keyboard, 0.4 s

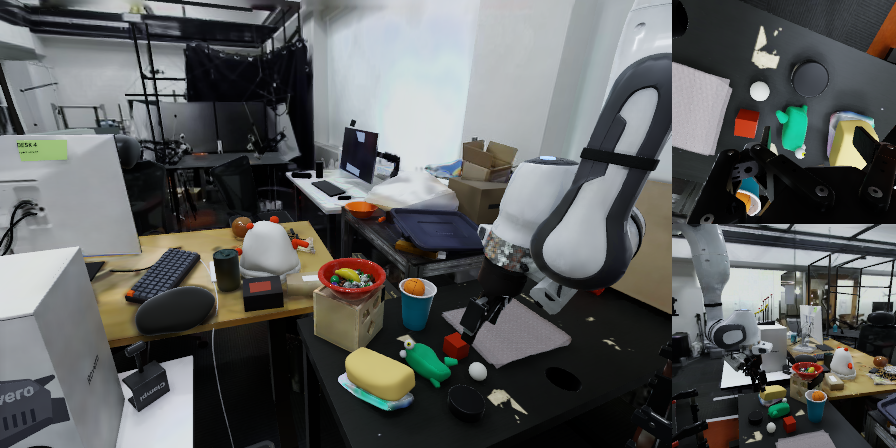R 281 416 524, -11 99 12, -77 0 -64, 88. Camera 597, 0 35 94, 100 0 0

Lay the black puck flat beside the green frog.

> a1 r4 w2
